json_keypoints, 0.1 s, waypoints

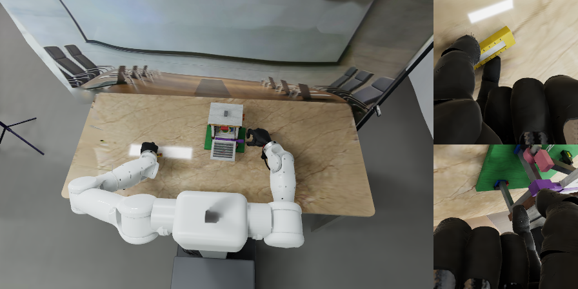R 497 -149 123, 9 86 -50, -99 12 2, 20, tips 10 -130 186, 12 -161 187, -3 -130 114, 11 -124 105, 25 -126 96. L 439 363 6, 1 -1 -100, 93 37 1, 16, tips -9 143 198, -11 157 185, -25 138 99, -4 131 97, 12 130 94. Camera -166 -34 1308, 47 3 -88, 5 -100 -1
{"right": {"points": [485.9, -252.0, 183.4, 517.2, -151.2, 122.9, 477.3, -146.5, 123.5], "thumb": [9.9, -130.5, 186.2], "index": [11.7, -160.5, 186.6], "middle": [-3.4, -130.3, 114.1], "ring": [11.1, -123.9, 105.2], "little": [25.0, -126.5, 96.5]}, "left": {"points": [437.7, 363.6, 126.3, 455.4, 369.3, 6.4, 422.2, 356.0, 6.2], "thumb": [-9.2, 143.2, 198.1], "index": [-11.1, 157.4, 185.0], "middle": [-24.7, 138.2, 98.8], "ring": [-3.8, 130.5, 97.4], "little": [11.7, 129.6, 93.7]}}

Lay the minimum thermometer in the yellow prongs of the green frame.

{"right": {"points": [486.5, -252.2, 182.7, 519.2, -151.1, 122.9, 476.7, -146.2, 123.3], "thumb": [10.4, -130.7, 186.0], "index": [11.9, -160.0, 186.3], "little": [24.9, -126.5, 96.4]}, "left": {"points": [437.8, 364.8, 142.8, 448.8, 366.9, 22.9, 430.2, 359.6, 22.8], "thumb": [-9.3, 143.2, 198.1], "index": [-11.2, 157.5, 185.1]}}
